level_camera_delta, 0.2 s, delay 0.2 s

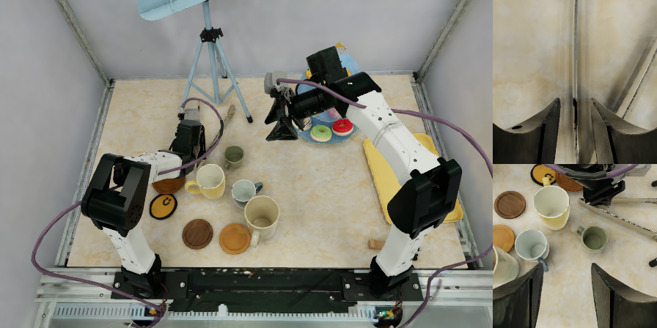R 31 684 489, -89 45 -3, -3 1 100, 46. L -200 925 586, -4 64 77, 100 2 3, 30. Camera 950, -3 87 49, 100 4 0

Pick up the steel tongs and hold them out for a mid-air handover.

R500503501499500500499 L500504501501499499499
